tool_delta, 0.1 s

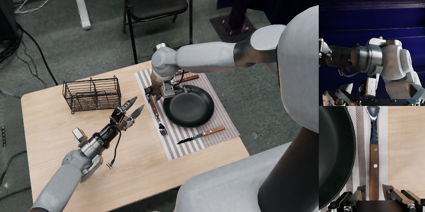R -37 1020 673, -19 98 12, -94 -14 -32, 26. L -73 823 541, 70 -30 65, -19 -95 -24, 87. Camera 1036, -1 84 54, 100 1 0

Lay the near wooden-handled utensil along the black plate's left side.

R498498499500500500503 L500500500500500500501
